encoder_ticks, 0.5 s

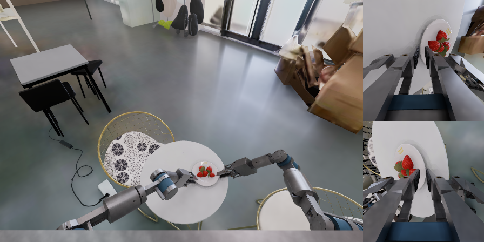R joints 129 -83 -76 -27 34 68 -10, 529 -216 33, 19 54 -82, -26 -78 -57, 16. L joints -104 -110 138 -48 2 37 -89, 500 -67 30, 35 -46 -82, 51 -64 57, 15. Torso joints 138. Base. Camera 50 -1 940, 71 0 -71, 0 -100 -1
3521,1107,1187,1739,2434,2827,1932,16,869,802,3615,1498,2069,2467,1033,15,138,0,0,2048

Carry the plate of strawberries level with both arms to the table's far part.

3533,1107,1188,1776,2435,2817,1914,16,863,797,3615,1521,2068,2455,1033,16,138,0,0,2048
